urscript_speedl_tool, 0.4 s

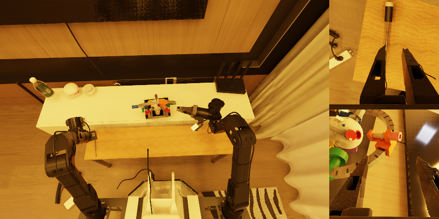R 78 763 386, -98 -1 20, -5 -96 -29, 59. L -426 902 276, -7 95 32, 96 -1 27, 18. Camera 982, 0 89 45, 100 0 0

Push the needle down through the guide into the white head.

speedl(in_tool([0.000, 0.000, 0.000, 0.00, 0.00, 0.00]), a=5) # right
rq_move(104) # right
speedl(in_tool([-0.015, -0.011, 0.031, 0.00, -0.03, 0.01]), a=5) # left
rq_move(213) # left
